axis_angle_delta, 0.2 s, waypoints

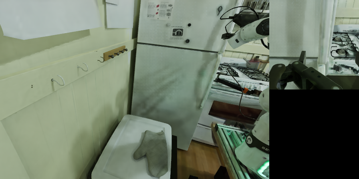R 526 82 825, 98 -2 -21, -2 -100 1, 89. Camera -536 468 871, 87 20 -46, 26 -96 8

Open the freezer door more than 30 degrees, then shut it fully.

done
